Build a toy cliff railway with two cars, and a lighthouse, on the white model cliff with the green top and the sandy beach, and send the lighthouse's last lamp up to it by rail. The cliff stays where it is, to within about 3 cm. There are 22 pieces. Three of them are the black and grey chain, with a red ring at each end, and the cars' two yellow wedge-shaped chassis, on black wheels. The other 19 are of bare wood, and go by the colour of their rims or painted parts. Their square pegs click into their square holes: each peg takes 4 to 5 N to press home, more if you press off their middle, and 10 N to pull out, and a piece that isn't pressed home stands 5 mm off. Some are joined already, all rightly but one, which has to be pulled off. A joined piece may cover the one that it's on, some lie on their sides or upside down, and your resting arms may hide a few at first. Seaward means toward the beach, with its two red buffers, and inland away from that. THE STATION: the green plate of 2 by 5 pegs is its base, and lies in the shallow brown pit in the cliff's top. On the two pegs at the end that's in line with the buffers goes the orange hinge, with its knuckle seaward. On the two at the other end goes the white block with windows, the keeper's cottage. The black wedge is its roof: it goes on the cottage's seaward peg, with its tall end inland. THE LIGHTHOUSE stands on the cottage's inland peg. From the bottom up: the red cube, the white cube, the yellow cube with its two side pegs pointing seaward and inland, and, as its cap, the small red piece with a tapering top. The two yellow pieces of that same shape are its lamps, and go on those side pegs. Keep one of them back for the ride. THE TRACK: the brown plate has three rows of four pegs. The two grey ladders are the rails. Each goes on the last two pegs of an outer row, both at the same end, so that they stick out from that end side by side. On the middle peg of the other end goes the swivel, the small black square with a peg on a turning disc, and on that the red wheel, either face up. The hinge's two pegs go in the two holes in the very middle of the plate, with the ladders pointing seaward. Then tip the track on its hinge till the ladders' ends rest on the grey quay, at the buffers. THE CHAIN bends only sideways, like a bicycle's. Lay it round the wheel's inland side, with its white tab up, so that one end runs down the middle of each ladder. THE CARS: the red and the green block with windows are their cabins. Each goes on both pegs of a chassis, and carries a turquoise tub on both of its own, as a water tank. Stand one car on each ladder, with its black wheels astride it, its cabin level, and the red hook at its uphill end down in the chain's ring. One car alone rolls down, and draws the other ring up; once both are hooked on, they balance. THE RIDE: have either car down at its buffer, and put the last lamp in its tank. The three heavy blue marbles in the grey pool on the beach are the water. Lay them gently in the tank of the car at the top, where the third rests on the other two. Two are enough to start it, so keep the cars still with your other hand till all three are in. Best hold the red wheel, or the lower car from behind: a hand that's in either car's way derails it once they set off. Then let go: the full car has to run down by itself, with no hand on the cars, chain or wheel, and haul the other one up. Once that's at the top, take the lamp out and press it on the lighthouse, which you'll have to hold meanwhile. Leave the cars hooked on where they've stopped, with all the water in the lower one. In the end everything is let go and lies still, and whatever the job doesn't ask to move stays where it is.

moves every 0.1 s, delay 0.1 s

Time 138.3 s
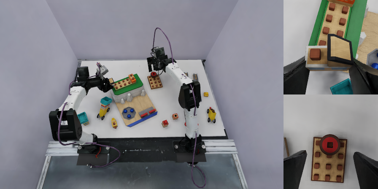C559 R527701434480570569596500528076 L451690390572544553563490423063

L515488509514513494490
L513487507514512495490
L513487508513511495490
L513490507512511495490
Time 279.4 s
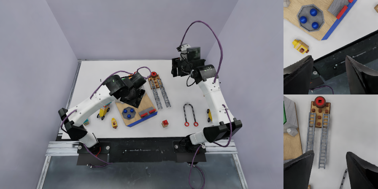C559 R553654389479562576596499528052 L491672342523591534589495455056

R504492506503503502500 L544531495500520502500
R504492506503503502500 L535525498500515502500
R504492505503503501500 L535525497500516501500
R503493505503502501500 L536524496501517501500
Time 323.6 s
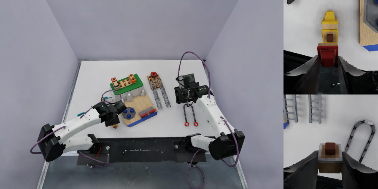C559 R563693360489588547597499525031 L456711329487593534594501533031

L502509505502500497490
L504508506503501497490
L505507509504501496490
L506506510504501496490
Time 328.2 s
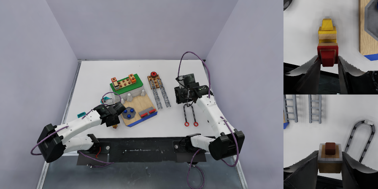C559 R563693360489588547597499525031 L456718332489593536595499532031

L497508498496500504490
L498506497497500503490
L498505497498500503490
L498506496497500503490
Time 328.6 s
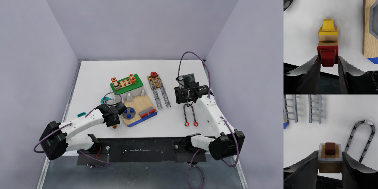C559 R563693360489588547597499525031 L455720332486593534595502533031

L497508495497500502490
L496510493497500502490
L496511491496500501490
L496511491496500501490
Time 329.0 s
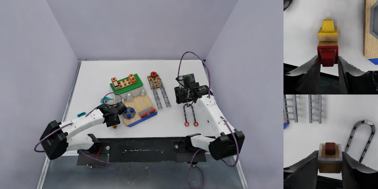C559 R563693360489588547597499525031 L455721332486593534595503533031

L495510490496500501490
L495511488495500501490
L495511489495500502490
L495511489495500502490
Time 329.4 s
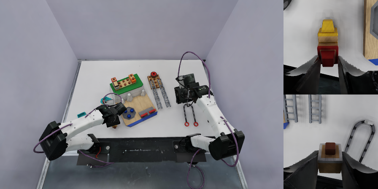C559 R563693360489588547597499525031 L455721332487593534595501533031

L495511489494500502490
L495511489494500502490
L495511489494500503490
L495511489494500503490
L495511489494500503490
L495511489494500503490
L498503496498500501490
L501496504502500499490
L501497503502500499526
L501497503501500499526
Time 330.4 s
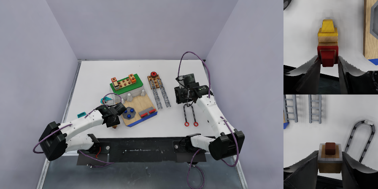C559 R563693360489588547597499525031 L455721332487593535595501532032

L501497502501500500523
L500498502
L500498501
L500498501
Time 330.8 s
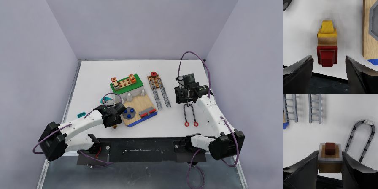C559 R563693360489588547597499525031 L455721332488593535595500533055

L500498501
L500498501
L500498501
L500498501
L500498501
L501498501
L501498501
L501498501
L501498501
L501498500
L501498500
L501498500
L501498500
L501498500
L501498501
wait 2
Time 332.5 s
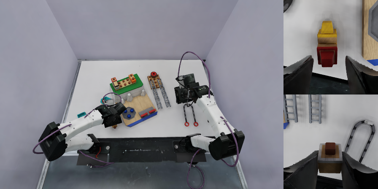C559 R563693360489588547597499525031 L455721332487592536595500533056

hold
hold
R495499502501500501490 L500498499
R491498504503500501490 L500495498
R478494509507499502490 L500487497
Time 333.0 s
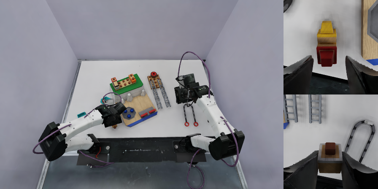C559 R563693360489588547597499525031 L456720333488592536595500533056

R465490515510499503490 L500480497
R470491514509500503490 L500482497
R469489518511502503490 L498481496
R469487522513503503490 L495481494
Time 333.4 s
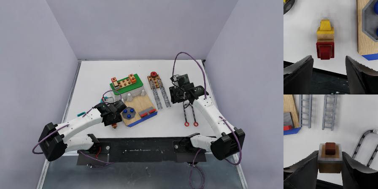C559 R554692361484585551595500530031 L456715333488592536595500532056

R460484525516502504490 L493477493
R469485521513502504490 L495481495
R470484523514503504490 L489482495500500500500
R468482524515504505490 L482484496500500501500
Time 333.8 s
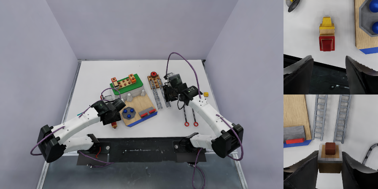C559 R544690365481580557595500533031 L456709333488592537595499532056

R459481526516502505490 L478480497501501502500
R467483522514502505490 L482483499
R468482524514503505490 L479485499501503502500
R467480524515503506490 L474487500500503502500
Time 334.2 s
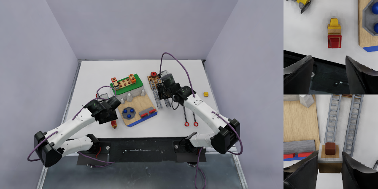C559 R533688370477572565594499534031 L451703332488591539594498533056

R458478526517502506490 L468485501500503502500
R466481521514502506490 L477487500500504501500
R466480522515503506490 L481488499500506501500
R466478523516503507490 L483491499499507500500
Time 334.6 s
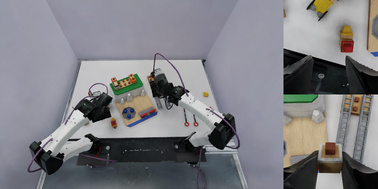C559 R523685374474564572593498536031 L442698334485590541594500534056

R458475525518502508490 L480489500499506500500
R465479521515502507490 L486491500500505499500
R465478521515502507490 L489490500500507498500
R465476522515502508490 L489492500500507498500
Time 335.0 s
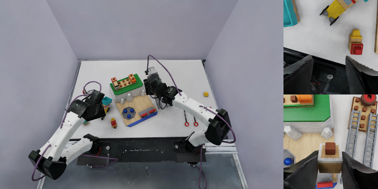C559 R513683379470555578593497537031 L435695334483589542594502533056

R458473524517501509490 L485490502500506498500
R466477520515501507490 L491492502500506498500
R465477519515501507490 L493491502501508497500
R464475520516501507490 L492492502501508497500
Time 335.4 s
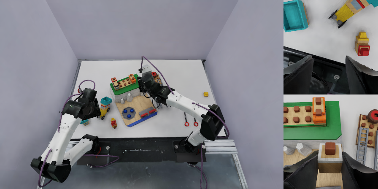C559 R503681384467546582592499538031 L429693335483589542594502534056

R457471522518501508490 L488490503501507497500
R465476518515501506490 L493491504502506497500
R466476517515501506490 L495491505502508497500
R465474518516501507490 L494491505502508497500
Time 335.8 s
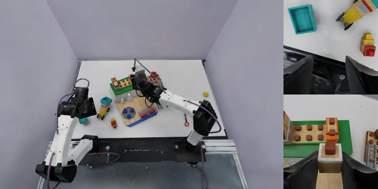C559 R491678389463535586592498540031 L423690335483589543595503532056

R459471520517500509490 L490490506503507497500
R466476515514500507490 L494491506503506497500
R465479513514500507490 L497492506503508497500
R464478512516500508490 L497492507503508497500
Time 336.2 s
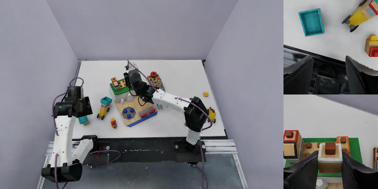C559 R481675394460524589591498541031 L418687335482588544595504531056

R461477512517500509490 L496492507504507496500
R458483508517499509490 L496493507503505496500
R461487505516500508490 L501496507503506496500
R465485503515500509490 L504497508502506496500
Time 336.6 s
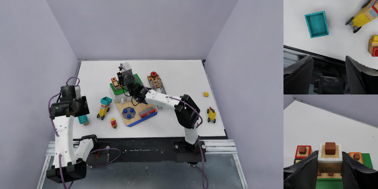C559 R469674397457512590590497543031 L415685335483588545595503530056

R474484501512501508490 L505498507503506496500
R480484500511501508490 L506498507503505496500
R484484499510501507490 L506498507503504496500
R485486498509501507490 L507498507503504496500
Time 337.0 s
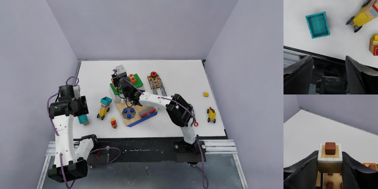C559 R461675398456502590590497544031 L414685335484588545596503527056

R485491497507501506490 L507498507503503496500
R487493496506500505490 L506498507503503496500
R489492497506501504490 L506499507503503496500
R490492497506501504490 L506499507503503496500
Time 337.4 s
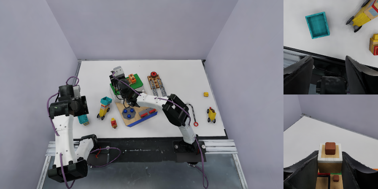C559 R458675398455496589589497545031 L414684335484588545596503527056

R489492497506501504490 L507499507503503496500
R489494496505500504490 L507499507503502496500
R492494496504500504490 L507499507503502496500
R494493496503500503490 L507499507503502496500
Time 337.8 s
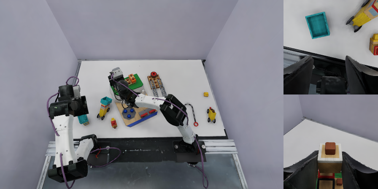C559 R455675398455493589589497545031 L414684335484588545596503527056

R496491497503501503490 L506499507503502496500
R497492497502501503490 L506499507503502496500
R497493497502501503490 L506499506503502497500
R497494497502500502490 L505499506503502497500
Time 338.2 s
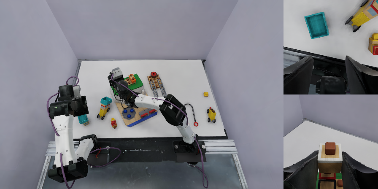C559 R455674398455492589589497545031 L415684335485588546596503526056

R496494496 L505499506502502497500
R496495496 L504499506502501497500
R496495496 L505499506502502498500
R496495497 L504499506503502498500
R496495497 L504498506503501498500
R496495496 L504498506503501498500
R496495496 L504498506503501498500
R496495497 L504498506503501498500
R496495497 L504498506503501498500
R496495496 L504498506503501498500
R496495496 L504498506503501498500
R496495496 L504498506503501498500
R496495496 L504498506503501498500
R496495497 L503498505503501498500
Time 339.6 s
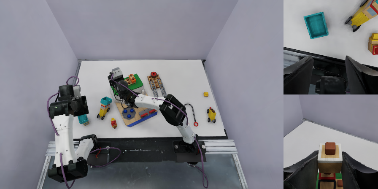C559 R455674398455491589590497544031 L415684335486588546597502526056

R497496497 L502498505502501498500
R498497498 L501499503
R499498499 L500499503
L499499502
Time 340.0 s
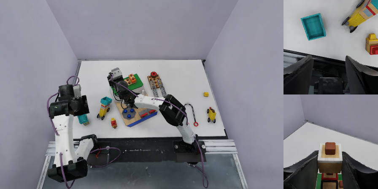C559 R454673397455490589589498545031 L416684336488588547597500525056

L499499502
L499499502
R500501500 L499499502
R499503501 L499500502
R499507502501501501490 L498500502
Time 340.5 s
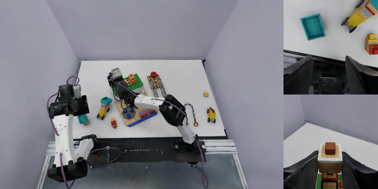C559 R454673397455489589589498545031 L416684336488587547597500525056

R500510503 L498500502
R500509503 L498500502
R500509503501501502490 L499500502
R501509503
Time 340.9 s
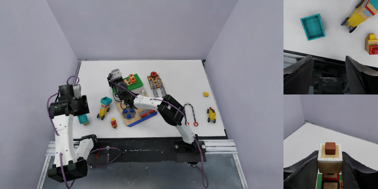C559 R453675398456488589590498544031 L416684336488587547597500525056

R502510504
R502510503
R503509503
R503509503
